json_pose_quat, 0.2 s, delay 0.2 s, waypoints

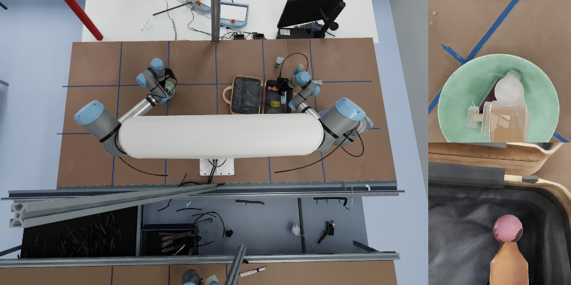R 531 -497 26, 20 25 -95, 97 -14 17, 35. L 505 407 113, -13 15 -98, -78 -62 1, 52. Camera -175 29 1620, 18 0 -98, -3 -100 0
{"right": {"position": [0.531, -0.497, 0.026], "rotation": [0.026, -0.739, -0.654, -0.161], "gripper": 0.035}, "left": {"position": [0.505, 0.407, 0.113], "rotation": [0.040, -0.896, 0.433, 0.089], "gripper": 0.052}}

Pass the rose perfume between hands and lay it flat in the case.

{"right": {"rotation": [0.032, -0.736, -0.656, -0.164], "gripper": 0.000}, "left": {"position": [0.501, 0.411, 0.084], "rotation": [0.042, -0.896, 0.434, 0.090]}}
